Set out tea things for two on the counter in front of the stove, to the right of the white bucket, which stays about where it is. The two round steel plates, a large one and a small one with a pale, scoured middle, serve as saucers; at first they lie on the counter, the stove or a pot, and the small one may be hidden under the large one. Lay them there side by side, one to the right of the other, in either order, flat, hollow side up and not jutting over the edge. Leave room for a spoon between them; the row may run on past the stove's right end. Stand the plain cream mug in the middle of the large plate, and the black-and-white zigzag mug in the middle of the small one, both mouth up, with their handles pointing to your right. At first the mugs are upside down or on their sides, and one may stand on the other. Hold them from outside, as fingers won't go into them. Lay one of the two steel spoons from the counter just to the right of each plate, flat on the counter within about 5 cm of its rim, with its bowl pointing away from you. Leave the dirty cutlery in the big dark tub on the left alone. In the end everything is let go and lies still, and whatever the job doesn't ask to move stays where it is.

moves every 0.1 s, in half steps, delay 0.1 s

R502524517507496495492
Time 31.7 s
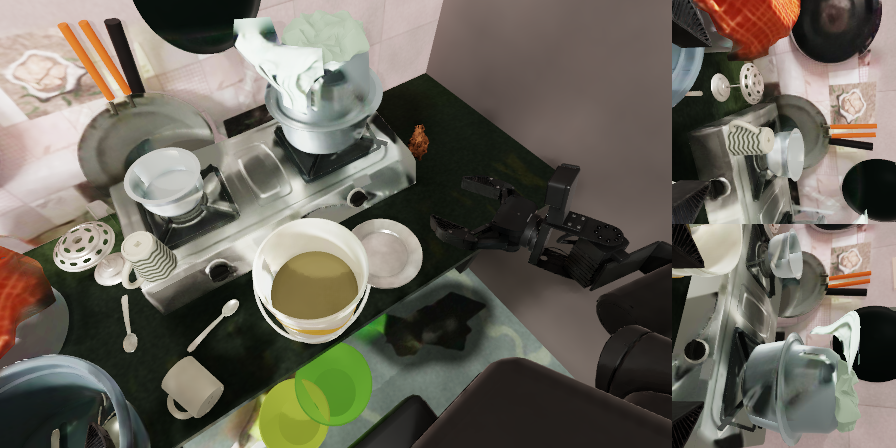C557 R549630348426526563565503576108e621646236 L413627258470525592595504530109e483643145

R502550533517490491492
R499576534515486490493e554462498
R498580531516486488487e550466513
R503582531518486485490
R501566523513488489492
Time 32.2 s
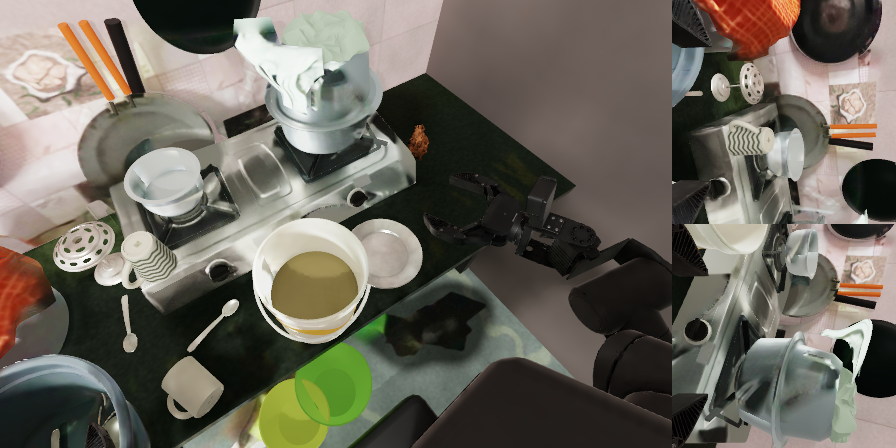C557 R550643357423521559557482580094e628641238 L413627258470525592595504530109e483643145

R501564523516488488487
R499564527524484486490e512498539
R498548515515490490492e513496530
R500546509514490487487
R498548508522486485490
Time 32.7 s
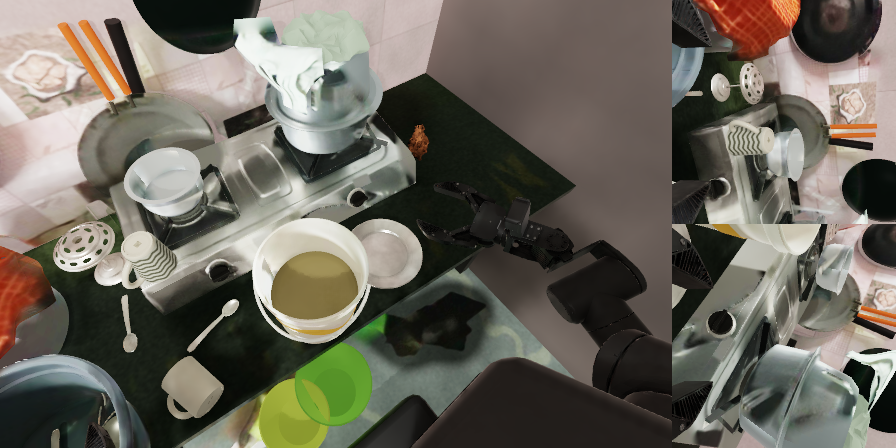C557 R550654362419520555547465581081e630641244 L413627258470525592595504530109e483643145

R501560507526484483483
R499556502526484483487
R501550494526484483482
R503546490527484481487
R503542486527484481482
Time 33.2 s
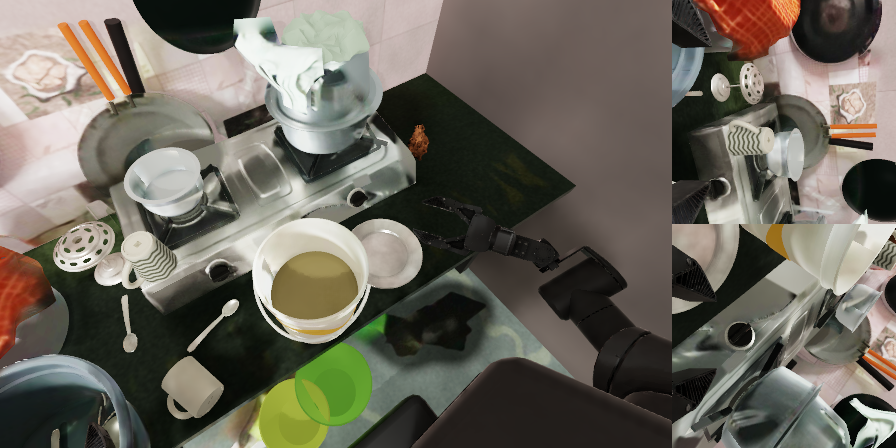C557 R550668361415521548526438574057e630642251 L413627258470525592595504530109e483643145

R504538481527484481487
R508534477526484483482
R509532475526484483487
R512532475527484481484
R516530477529484482489
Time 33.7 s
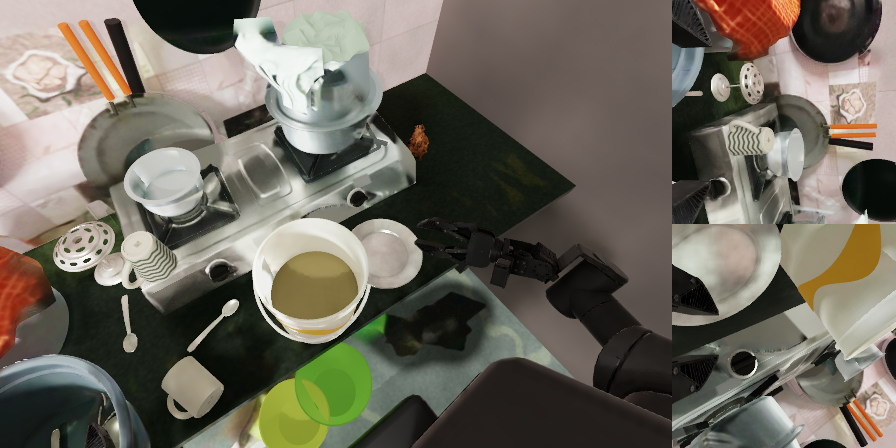C557 R551677354412525540504419558034e631641256 L413627258470525592595504530109e483643145

R520528477528484484493
R523528476526484483500
R525528480528484484500
R529528482528484484500
R532528488527484485500
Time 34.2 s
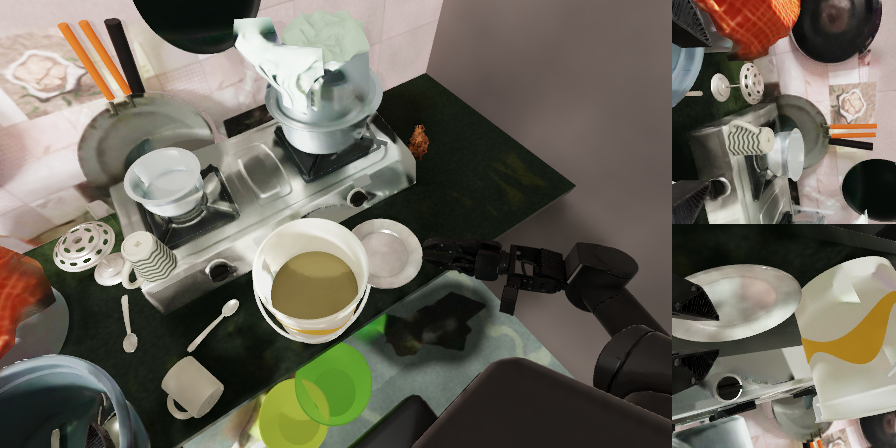C557 R556684347410529534485408537027e631640258 L413627258470525592595504530109e483643145

R532524493523486488500
R526518499518490489500
R521514500514492492500
R515512502510492494500
R512510502507494495500
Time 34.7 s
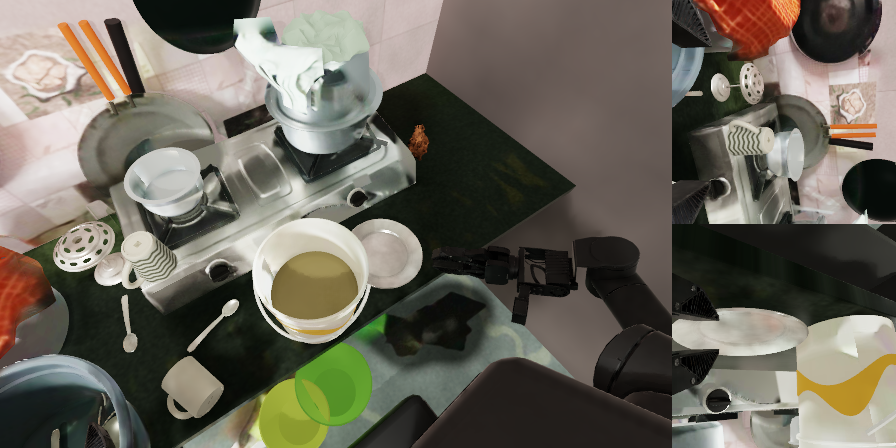C557 R563690345410532529472406518027e633638262 L413627258470525592595504530109e483643145

R511510501506496497500
R510510499506496497500
R510510499506496497500e514486508
R510510499505496496500e514486508
R510514494504494493500
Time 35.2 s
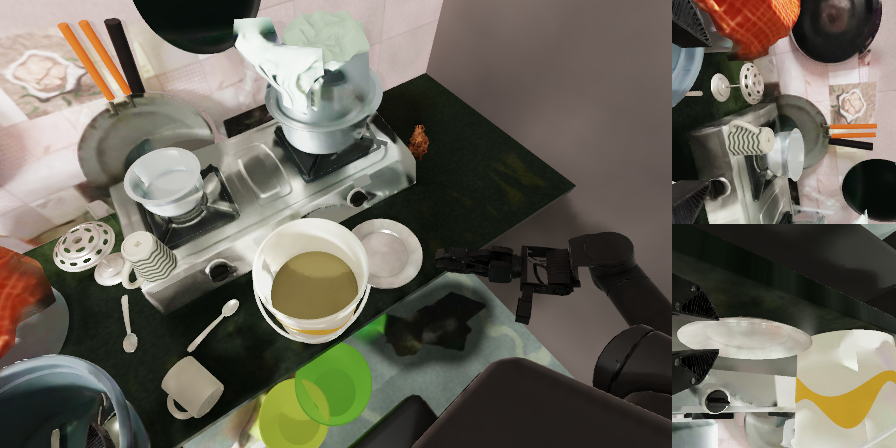C557 R565692345410532528470405512027e634637264 L413627258470525592595504530109e483643145

R506508497
R503504499
hold
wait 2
R480514507
R457526515
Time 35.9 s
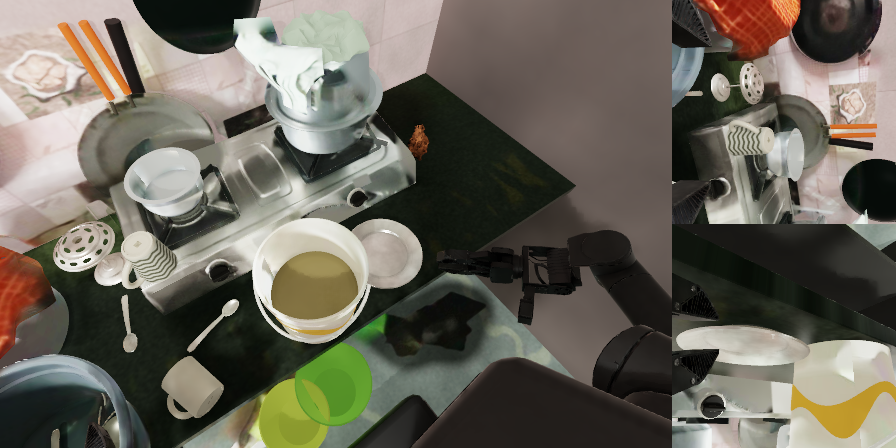C557 R565694345410534527467406510027e634636265 L413627258470525592595504530109e483643145

R449522517
R454514515
R460508514
R464506511
R478504506501500503486
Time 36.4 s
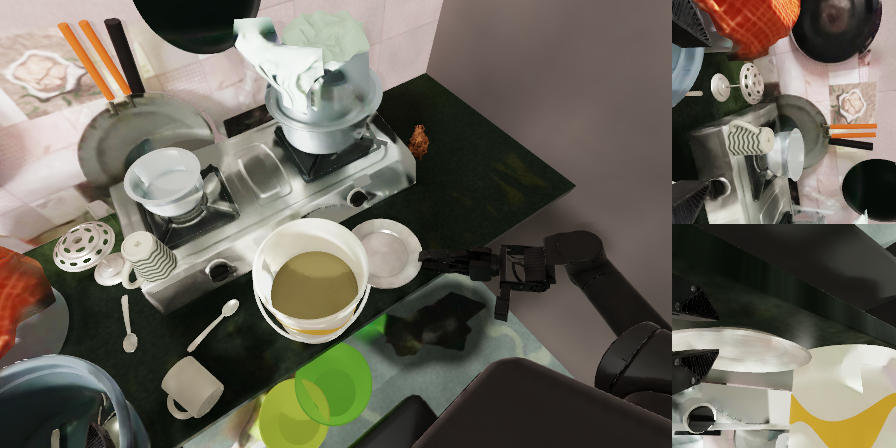C557 R554699349410535526467406510027e629640268 L413627258470525592595504530109e483643145

R494504503501500503486
R500508500500500500476
R499504502500500500483
R499500502500500500491
hold
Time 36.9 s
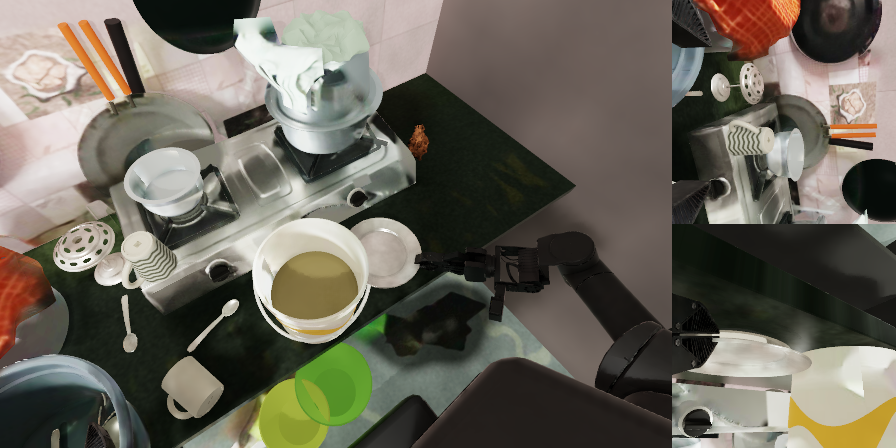C557 R554700348410534526467406510003e629641269 L413627258470525592595504530109e483643145

R501476503
R499454502
R506436501
R511434497
R518432496
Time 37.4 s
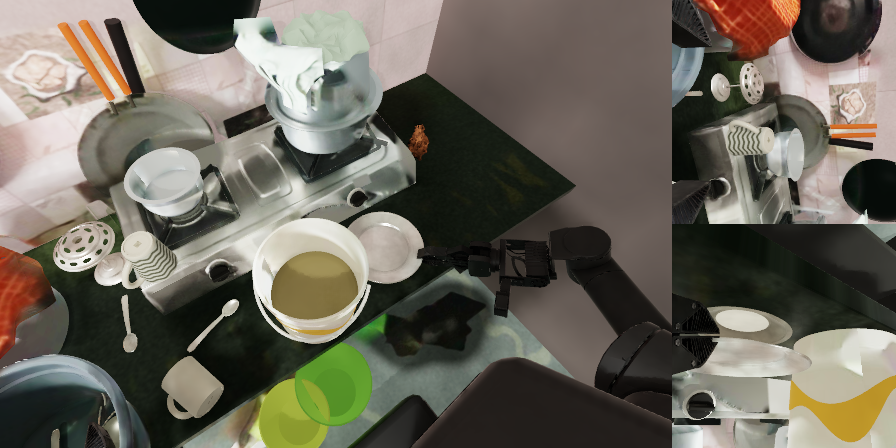C557 R554690349410534526467406510003e631639267 L413627258470525592595504530109e483643145

R522430494e535470483
R515458497e527476490
R506488497
R502500497
hold
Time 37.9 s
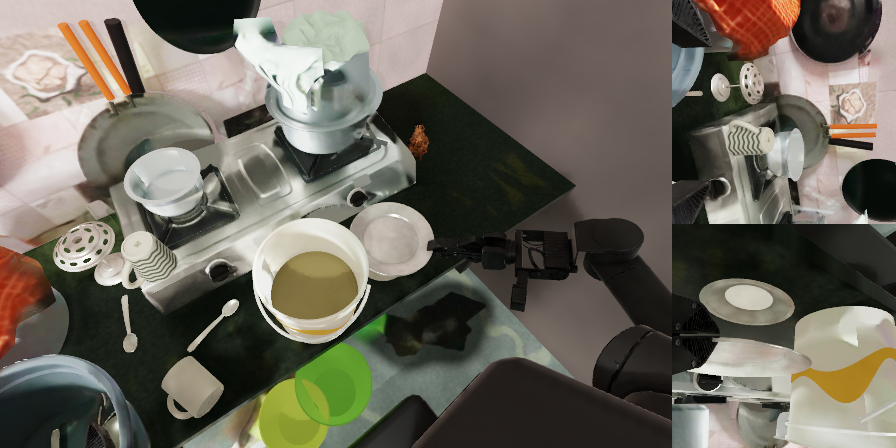C557 R557681348410534526467406510003e635636264 L413627258470525592595504530109e481643145

hold
R499496502
R499496502
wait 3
R525504509500508500499 L482516520496508500492
R549510519500516500499 L465530538491516500492
R566520521498520499499 L457536547489520499494
R544516511498514499499 L472522533493514501500
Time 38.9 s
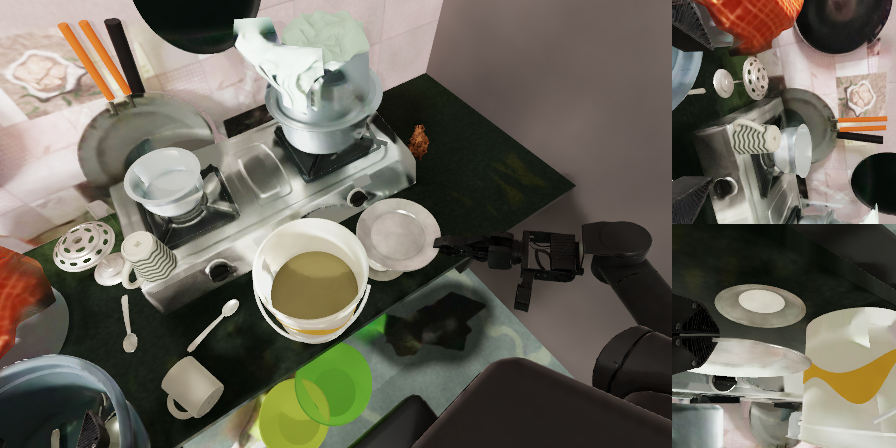C557 R565682351412534534469406512002e636635262 L408632264479530593598504521101e471641146

R546516512498514499499 L476524535491514500491
R556518515498518499499 L473534544488520500491
R567522520498520499499 L463540553487522499492
R542516510498512499499 L477528533491512500500
R545516514499514497499 L483528534490512501489
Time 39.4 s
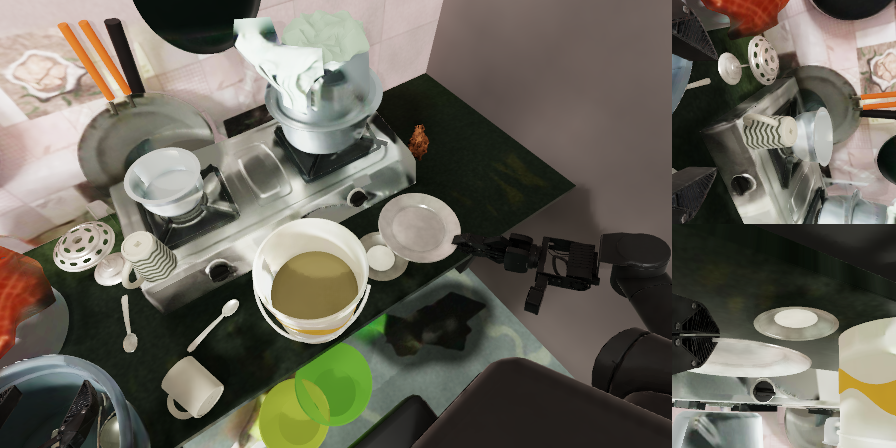C557 R576686355417534544470406517002e637635258 L401639273492539592600505507092e451635150

R560518520499520497499 L484538544486518501490
R569522521498522499499e510490487 L482542547483520502492
R566522526498520499499e508490498 L492542546481518501485
R563524531497520498499 L503544548478518502487
R559522534498520499499 L507542545480518503490
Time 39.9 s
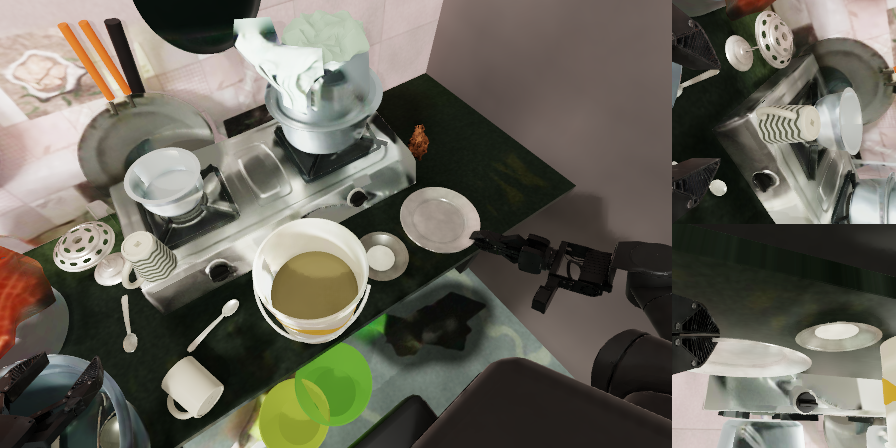C557 R591690361426536557472407523002e637634257 L399650284505552585599506490074e436627158

R553516544501520498499 L516542541480516503483
R552516550499520497499 L526544540477514503486
R547514552498518499499 L531540538479514504490
R526506531500510500499 L537538537478514506482
R507502511 L544542532476512505485
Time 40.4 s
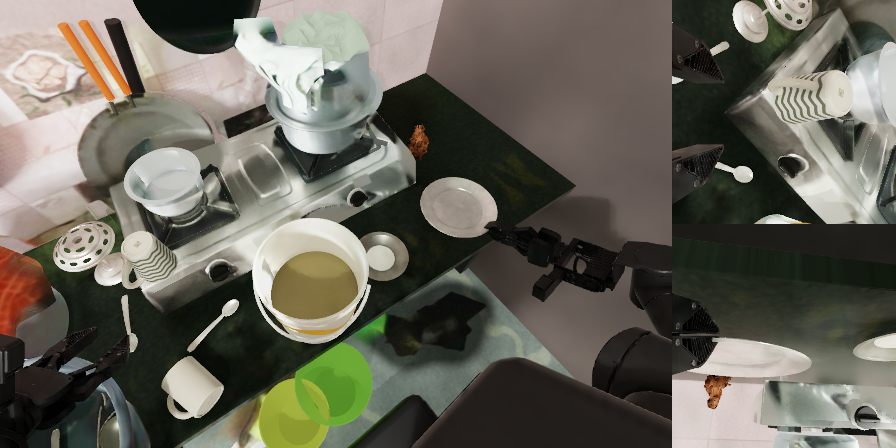C557 R603693371436537567475407527002e637635260 L405662293513568572597506477055e426622171

L549540535478512506489
L553542532478512506489
L556542532479510504492
L555542529479510504494
L538528519486508504500
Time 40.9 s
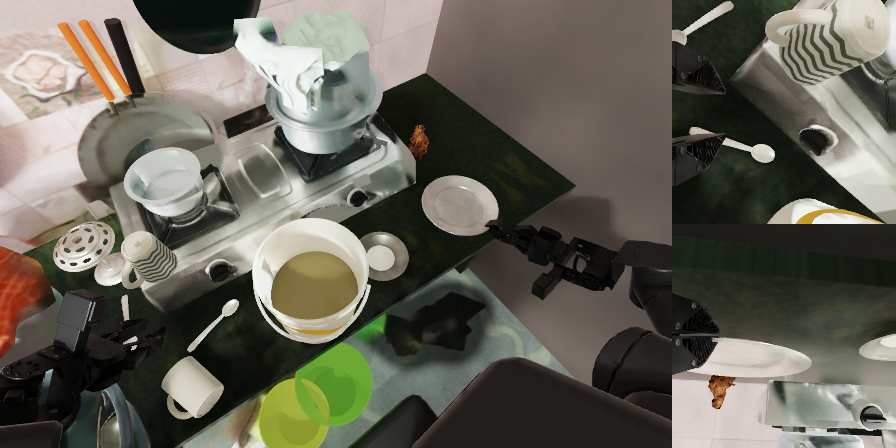C557 R603694371436537567475407527002e636635260 L416672299515580557595505469038e423623185

L535530520486508504500
L536544522481508505500
L548552525479510504500
L531534518486506504500
L521530516489506503500
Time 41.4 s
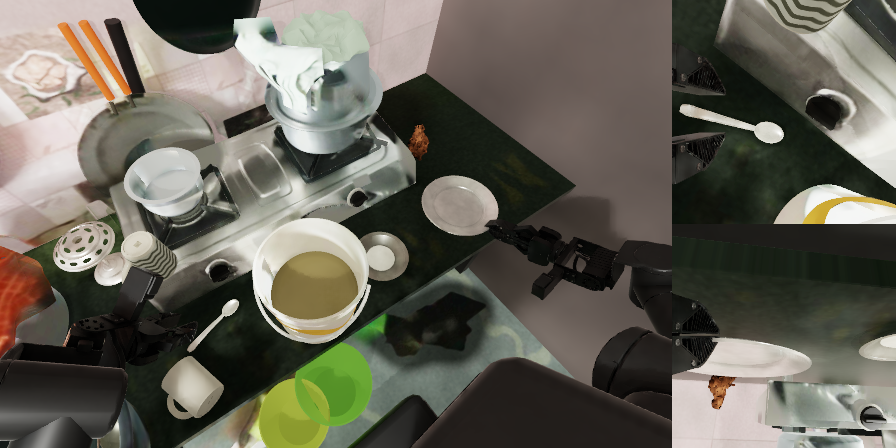C557 R603694371436537567475407527002e636635260 L426683304515589543592503461037e423623200

L512530516489506503500
L514530515490506501500
L511524513492506502500
L508520509493504501500
L508514509495504502500
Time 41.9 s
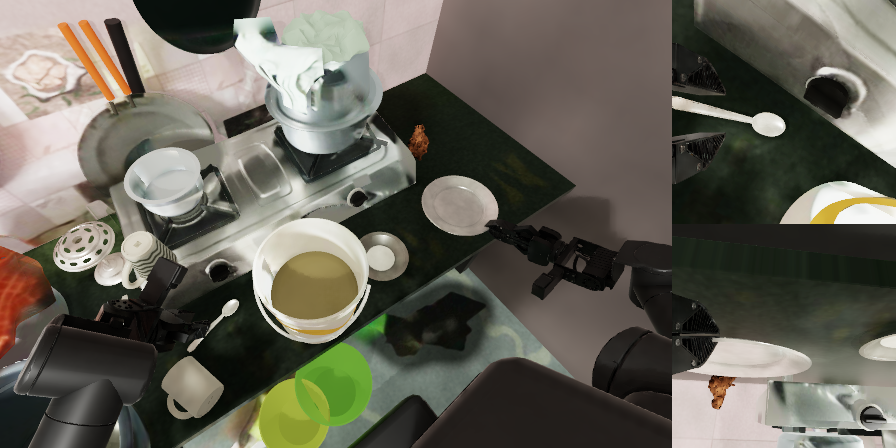C557 R603694371436537567475407527002e636635260 L429690307516593534590501457037e425623208

L505512507
L508510507497502501500
L504512505496502500500e498490515
L506510506e497488517
L501508507496502502500
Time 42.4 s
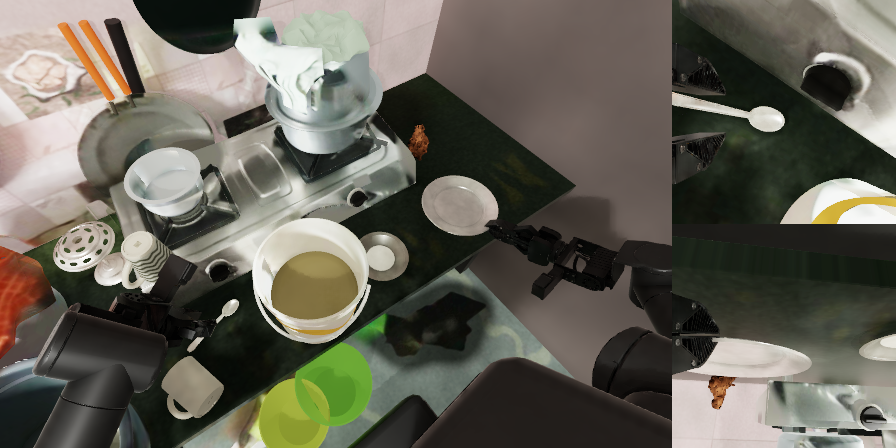C557 R603694371436537567475407527002e636635260 L430693308516594531590500456037e425622211

L502504505
L502500504
hold
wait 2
R499524497 L505520507
R499548493 L507540516
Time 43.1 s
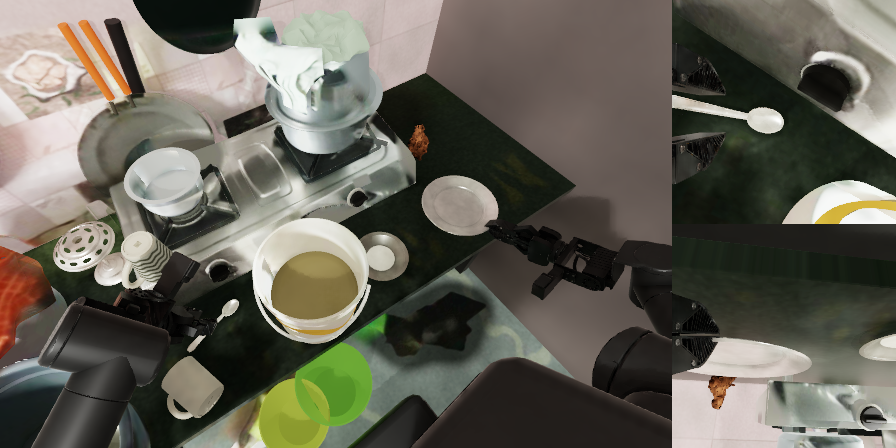C557 R603695371436536568475407526002e636635261 L430694309515594530589500455037e426622214

R498548492 L512552516
R498534499 L511552513
R498514503 L510542510
R499504502 L508534507
R499496502500500500514 L504522505
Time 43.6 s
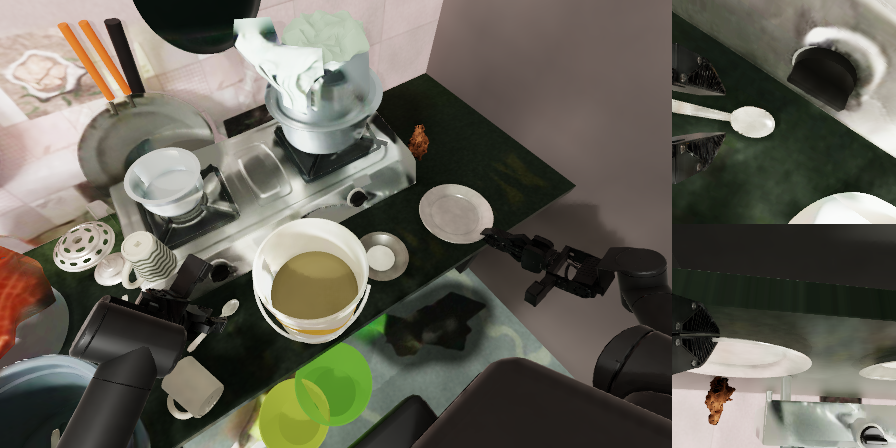C557 R603702371436537567475407527002e635636263 L432705313515594530589500455037e429625217

R497492501500500500510 L503514502
R496488502500500500517 L502508501500500500488
R497488501498500499512 L500504500500500500488
R510494487498500499508 L500502500500500500467
R521498475 L502500501500500500473
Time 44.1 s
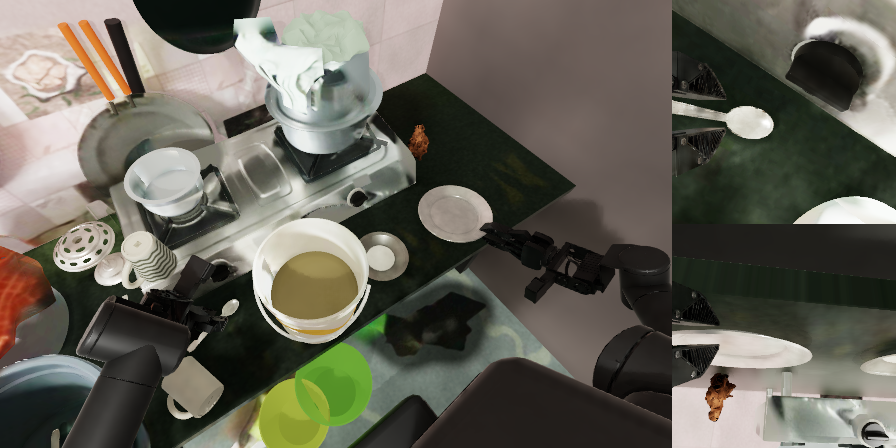C557 R602699371436537567475407527020e635636262 L432706313516594530589500455018e430626218

R529504466 L503500499500500500483
R529502466 L501500498500500500492
R518502476 L500500500500500500492
R511494485 L500502500500500500492
R504484489
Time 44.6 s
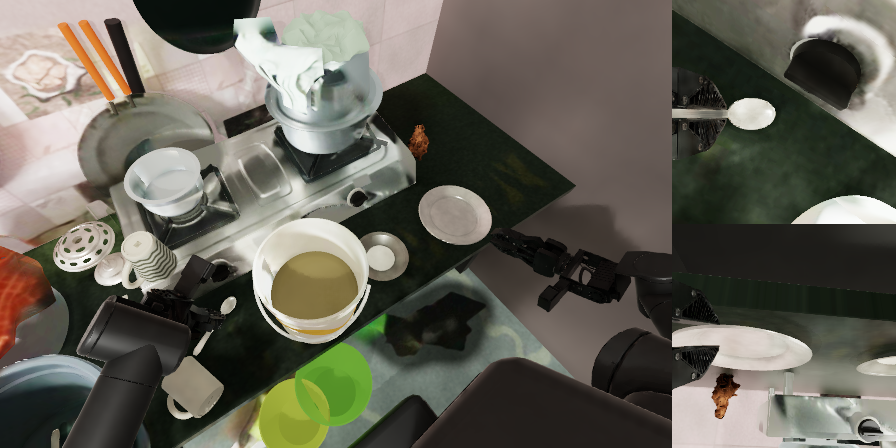C557 R607699366436537567475407527020e637634259 L433706313515594530589500455010e430626218

R506482490
R506486490
R505490491
R505490491
R505492491e509488492
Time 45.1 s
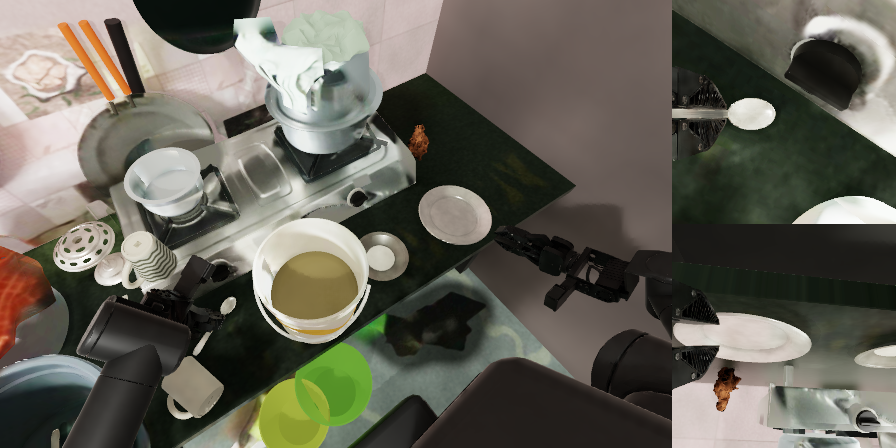C557 R608694365436537567475407527020e639633256 L433706313516594530589500455010e430626218

R505492491e511488493
R502494492
R501498494
R502500497
R502502497
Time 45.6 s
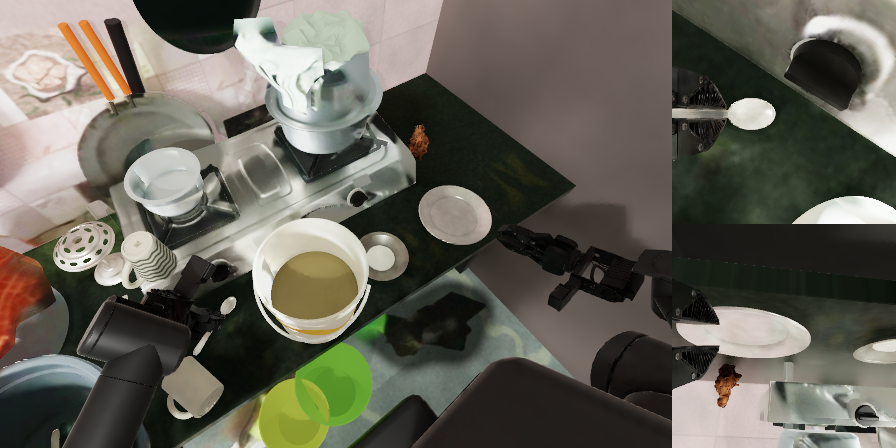C557 R609692365436537567475407527020e640631255 L433706313515594530589500455010e430626218

R502502497
R500502496
hold
hold
hold
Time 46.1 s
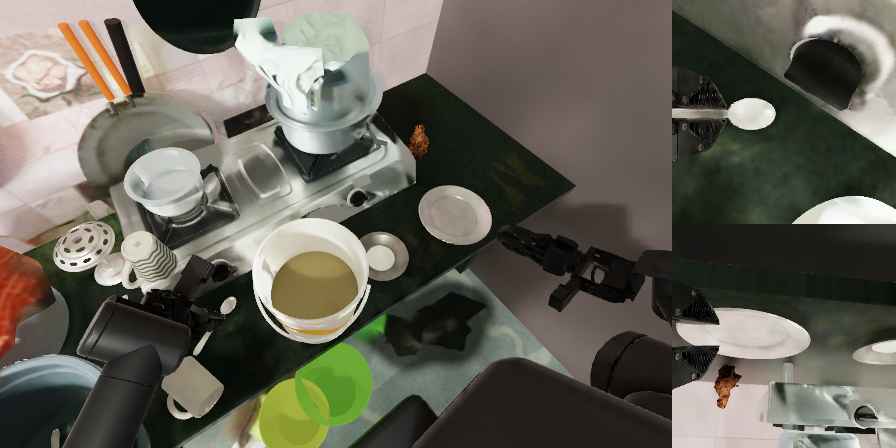C557 R609693364436537567474407527020e639632253 L433706313515594530589500455010e430626218

hold
R460476493501502507500 L501468498
R420452487501502514500 L502434497
R398438481504502518500 L512402495505494496491
R400438482505502516500 L522392490508490491492
R400436482505502516506 L532390484508488486492
R400436482504502518506 L535392479508486486492
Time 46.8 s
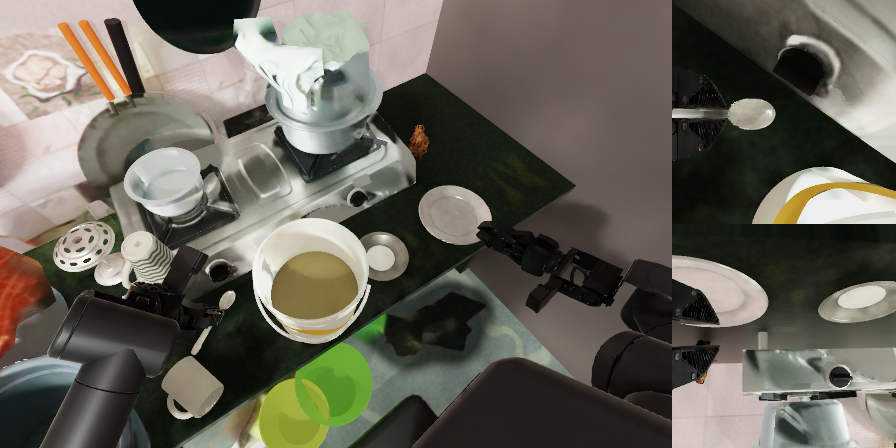C557 R587679360434528569487404526022e633637242 L439686310520592532592494460010e426622215

R397434483504502518507e477510459 L538390482508484486492
R396434485504502518500e483504465 L537390484509484484492
R393440478502500517505 L529370485509480484492e453416482
R395440479502500517500 L531344486514476480492e457420478
R394434484504502518500e482508483 L536328489516472477492e463430472
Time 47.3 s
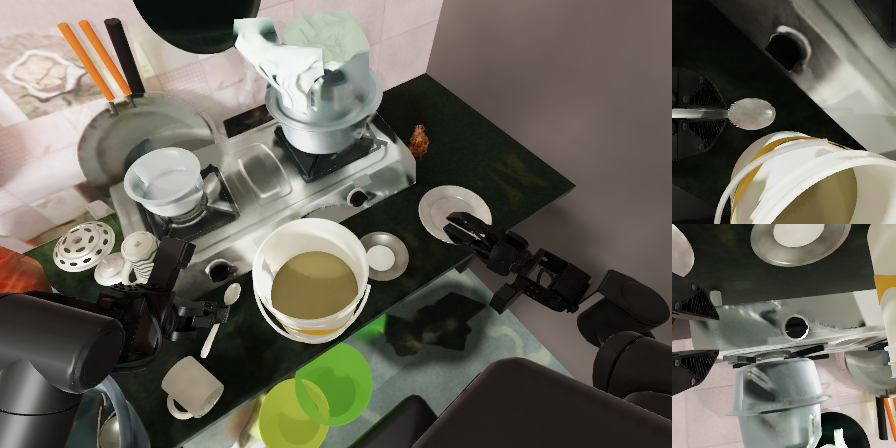C557 R564665357432518571501403525029e626641233 L447670306526589538594486468010e422616212

R436456491502500513500e513490498 L524360495513476482492e469440473
R432462482501498510500 L523354497515472478492e469438462
R420454487502502513500 L518356505517470478492e471440454
R392432480503500520500e481514501 L511368513518468476492e478452450
R394432484503502520506e492512514 L506398522516472479491
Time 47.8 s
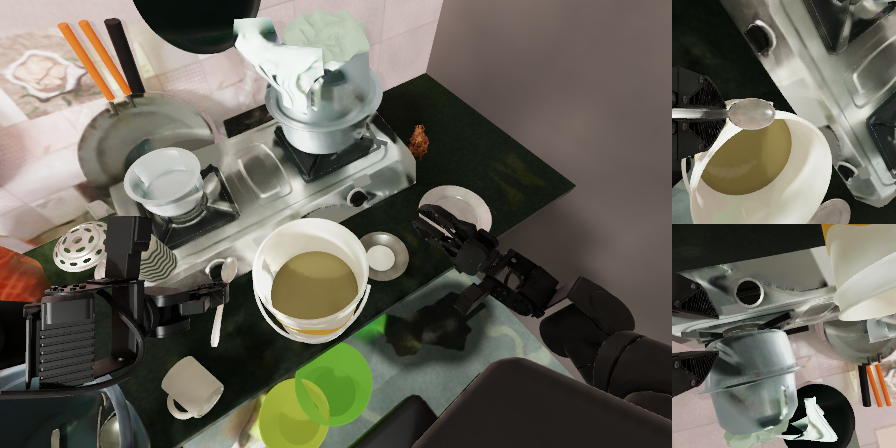C557 R543651354433507574515404523030e621644230 L455636307533576556594469487010e416604205

R389436476503498515506 L506420526515474481491
R403444480503498515505 L504440530514478483491
R422448488503500515500e482520524 L499456527514482487491
R432456491502502513500e495514534 L500466525511484488491
R450470487502498508500 L501476514507490492491
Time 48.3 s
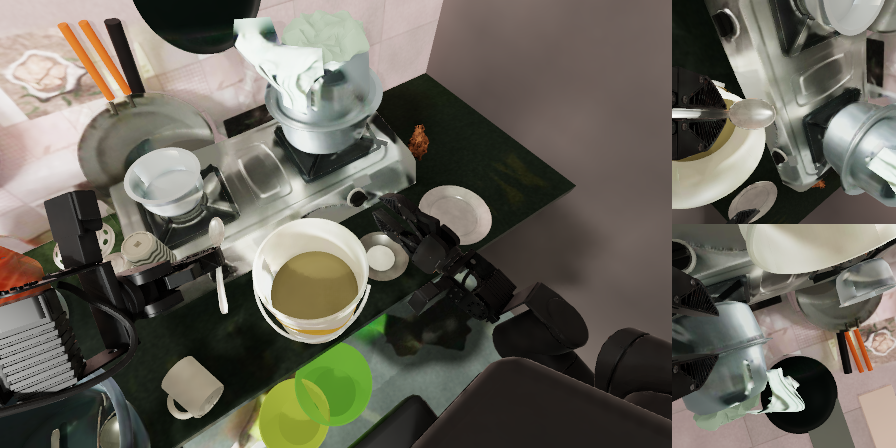C557 R524640351433499575526406521036e616648233 L456623314531565569590457499010e415603199

R450468487502498508500 L499480518508490491491
R445466492501502510500e486516533 L496476528511486488491
R429456487502500513500e482520545 L496474532511482488491
R445468487503496506500 L500482521508490493492
R449468489502498508500 L503486523509490492492
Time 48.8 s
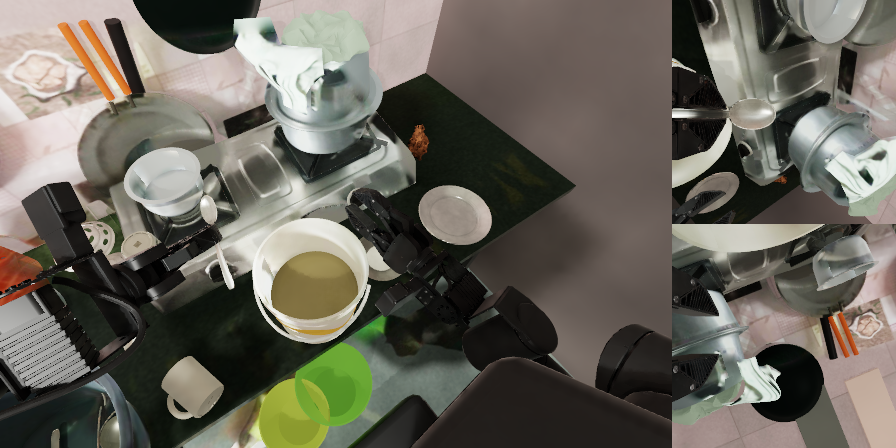C557 R509631348434493574533408520036e612651241 L455617321528556578586449506010e415606199

R445466492503502511500e471518539 L499482534511486488492
R432462487501502514500e465520549 L503484536511484488492
R448474486502498508500 L502488524507490492492
R447472488502498508500 L504492525508490491492
R442470492502502508500e457516540 L498488536511486488492
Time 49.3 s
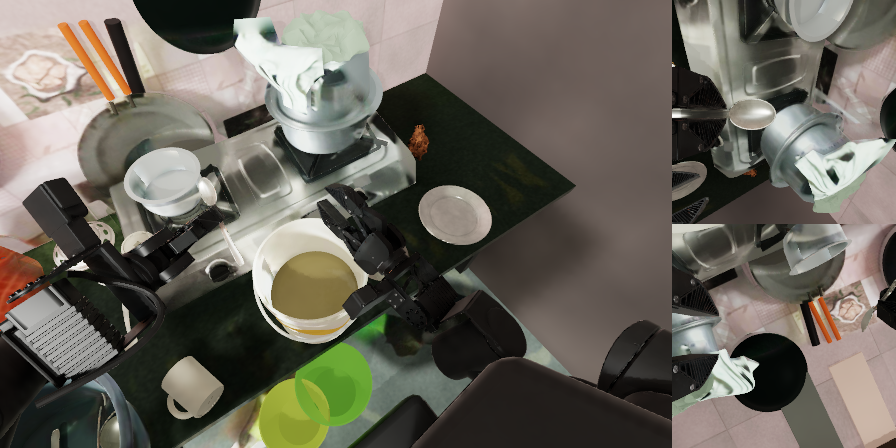C557 R497625346436487576540410518036e604655248 L455614329522547585579440512010e418611200

R429462487502500513500e448516551 L503492539511484488492
R448468486504498509500 L504492525507490492492e516532516
R476484493 L510492535510488487492e525542525
R496496500e511498534 L504490558517478482491
Re517494542 L516498564517474478492
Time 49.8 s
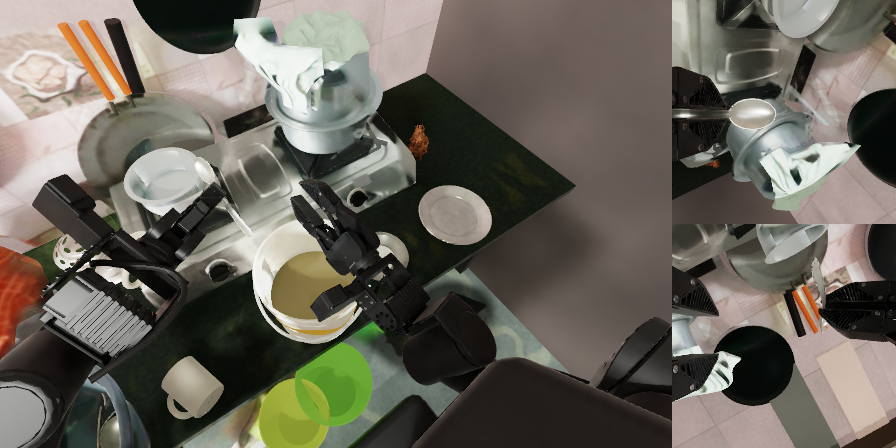C557 R488620345438483576546413518036e598657254 L455611340513535593570430516010e423621206

R495494497 L526502563516476477491
R497496498 L532504557515480478491
L530506549513482482491
Re510496527 L524504539509486484491
Re511494529 L523502529507490488491
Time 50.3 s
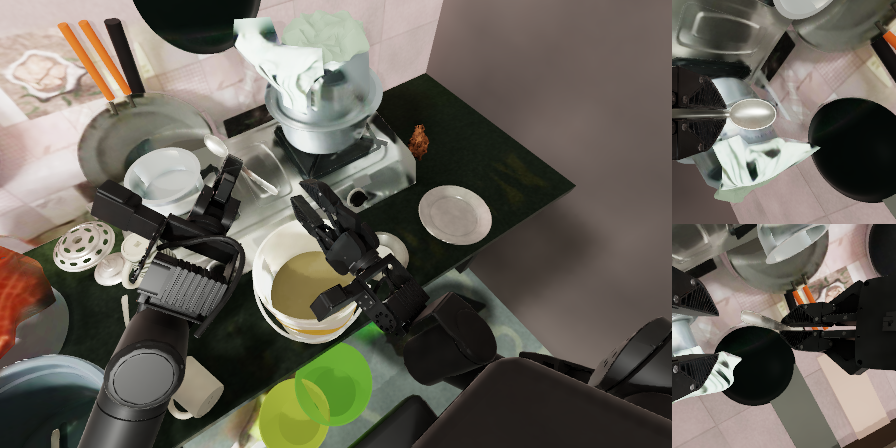C557 R488620345437483576546413518036e600657259 L461612353500522598553417518010e435633217

R497494498 L517500523506490490491e541526525
R497494498 L518502517505492491491e537522521
L514502515504494493491
L509500512503496495491
Re507496520 L508500509502496497491
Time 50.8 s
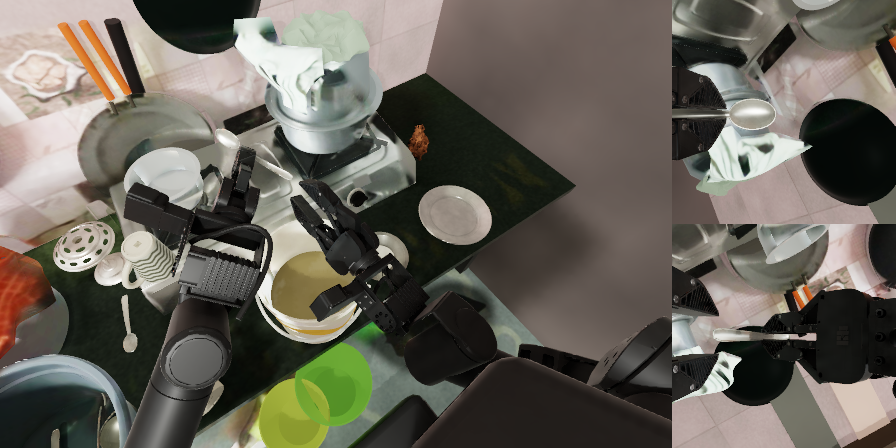C557 R488620344437482576546413518036e601656262 L464612358496518598547413518010e443638222

Re508496523 L506498510502496497492
R498496499 L510498510502496497492
L508498509504496498492
L506500506
hold
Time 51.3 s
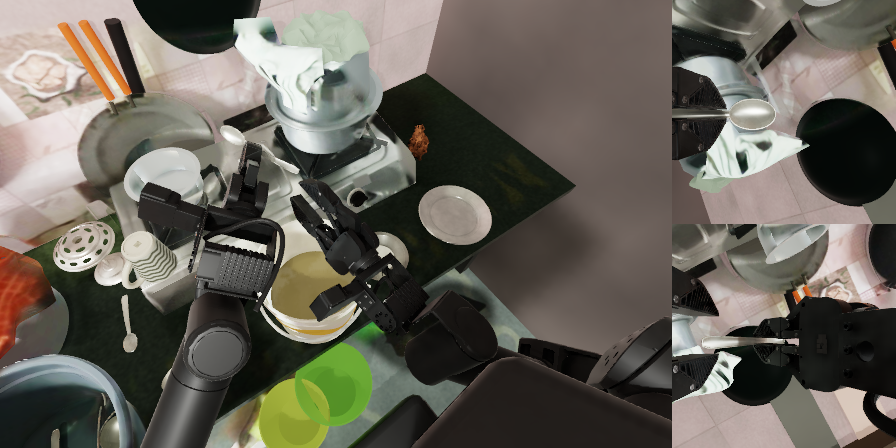C557 R488620344437482576546413518036e601656265 L466612360493517598543412518010e446639224

hold
L500496500
L500496500
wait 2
R489498519
R478496534499500497500
R478492538
R482490531
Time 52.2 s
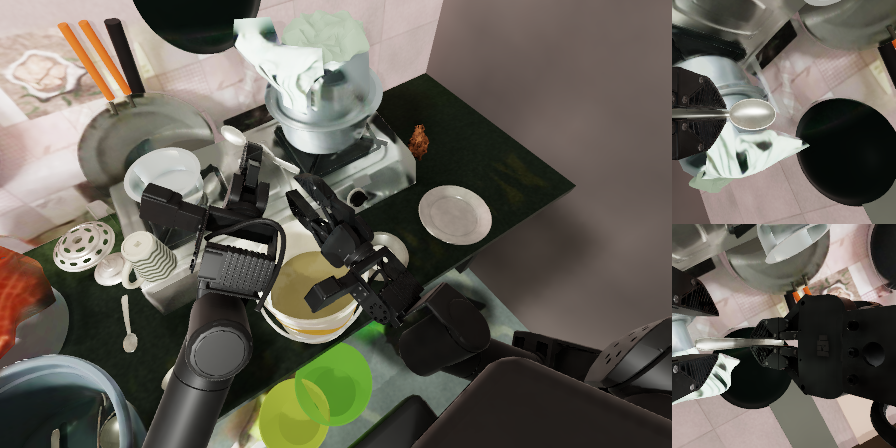C557 R485619349437483575545412518036e599656268 L466612360493516598544412518010e447639224

R485496526
R485498522
R488498516e490496526
R490498513e494494527
R491496511
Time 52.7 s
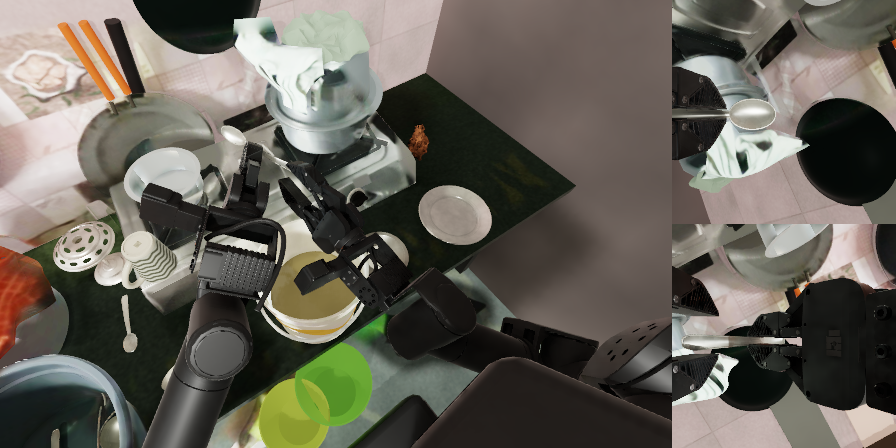C557 R482618354437483576545412518036e595656272 L466612360493516598544412518010e447639224

R491498511
R491500511
R492500509
R494500506498502499465
R498502503498502499465
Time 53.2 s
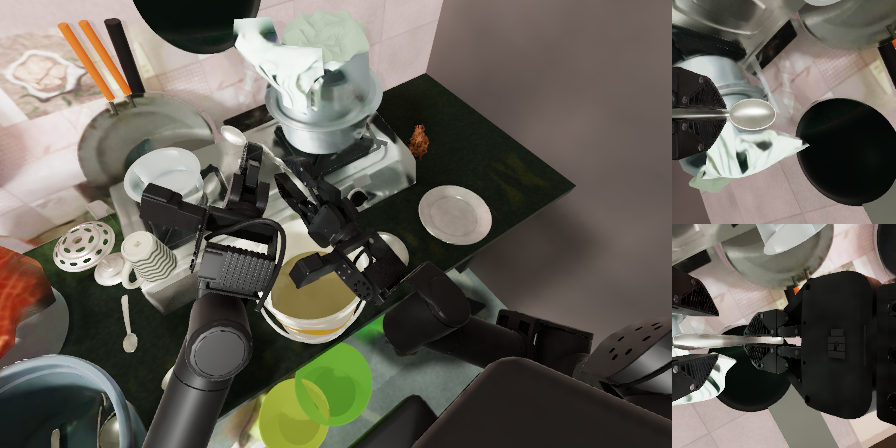C557 R480618356437483576545412518027e593655275 L466612360493516598544412518010e447639224

R498502499500500500474e502498508
R500502500500500500492e505496507
R500502500500500500492
R500502500500500500492
hold
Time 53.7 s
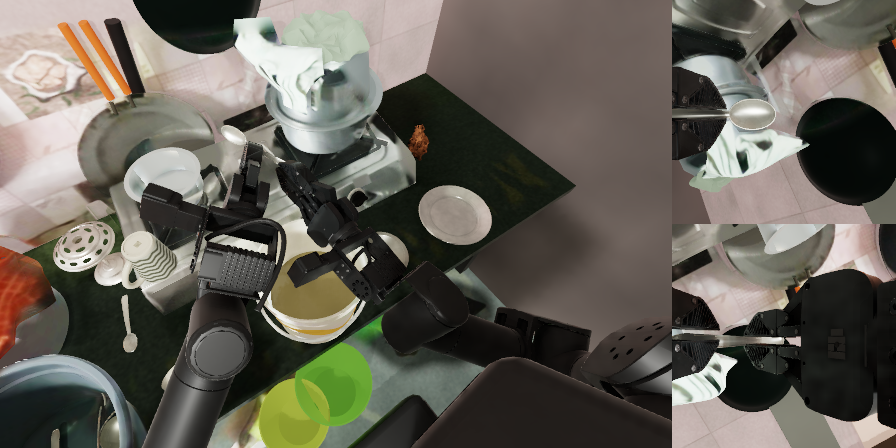C557 R480618356437483576545412517010e593655276 L466612360493516598544412518010e447639224

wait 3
L498500499500500500527
L498500499500500500527
L500500500500500500523
L500502500500500500509
hold
hold
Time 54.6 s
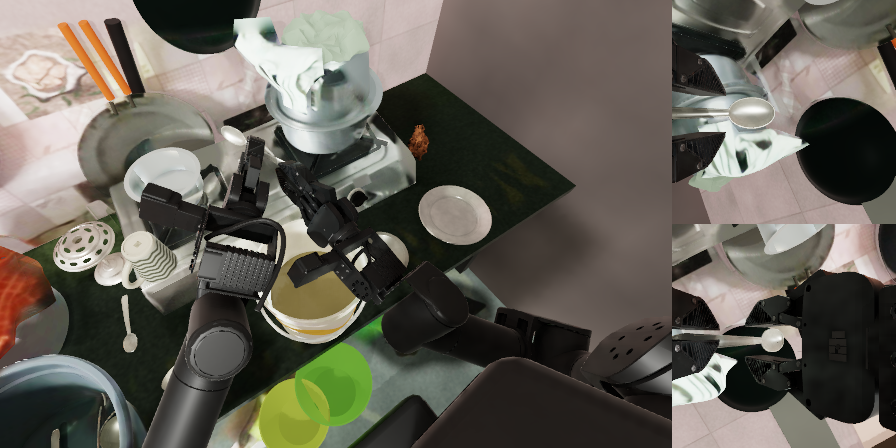C557 R480618356437483576545412518010e594655276 L466612360493516598544412518035e446640223

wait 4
R510508519497500501491 L493502471497500501500
R519516539495500502491 L490504441495500502500
R525516544 L486502439
R541518525494504503491 L471518458493502505500
R558526512490504506491 L451534472486504508500
